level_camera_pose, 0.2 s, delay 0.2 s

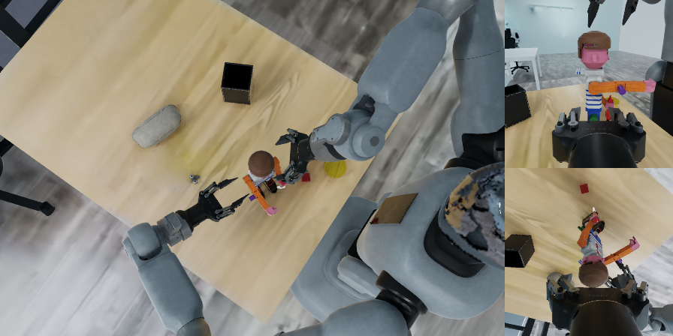R 44 1032 254, -48 87 3, -8 -1 -100, 84. L -49 1182 216, 79 27 55, 57 -1 -82, 54. Camera 1356, -1 97 22, 100 1 0
R511758313452587503492499400084 L488796304579527555557499418054

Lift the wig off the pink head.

R509756314449586501497500400085 L488795304579527555558499418054
